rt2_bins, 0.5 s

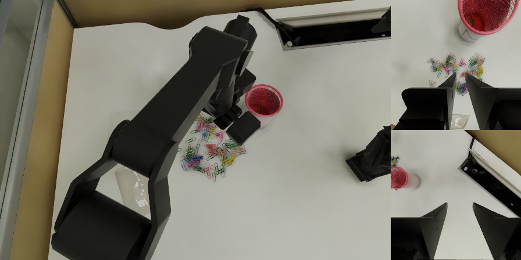R 255 -411 216, 30 15 -94, 37 -93 -3, 50. L 247 -8 105, 4 -13 -99, -96 -28 -1, 17. Camera 49 141 598, 36 -16 -92, -43 -91 0

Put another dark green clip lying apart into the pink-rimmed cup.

0 128 128 128 128 128 128 108 127 205 76 153 141 82 203
